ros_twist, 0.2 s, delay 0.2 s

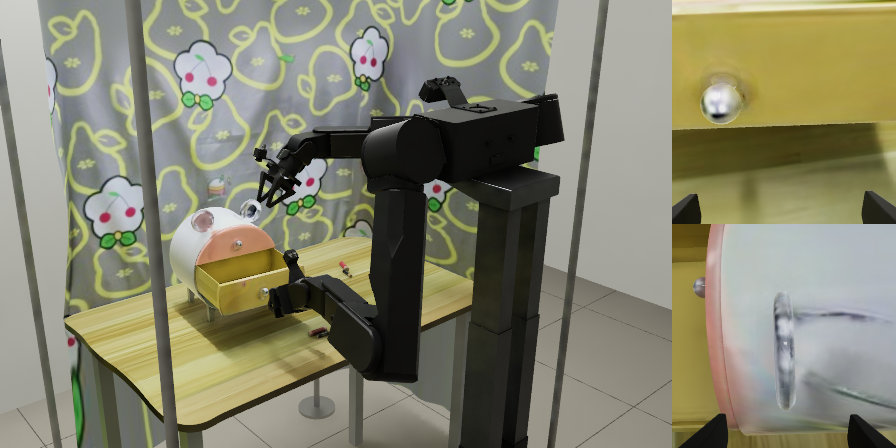R 564 126 280, 10 65 -75, 99 -16 -1, 52. L 330 244 114, 85 -10 -52, -13 -99 -3, 69. Camera -940 1160 878, 72 -61 -34, -65 -76 0

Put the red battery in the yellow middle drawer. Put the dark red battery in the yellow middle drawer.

right_twist: {linear: {x: -0.010, y: -0.049, z: 0.035}, angular: {x: -0.31, y: 0.05, z: 0.04}}
right_gripper: {position: 0.053}
left_twist: {linear: {x: -0.065, y: -0.103, z: -0.056}, angular: {x: 0.01, y: 0.42, z: 0.04}}
left_gripper: {position: 0.070}
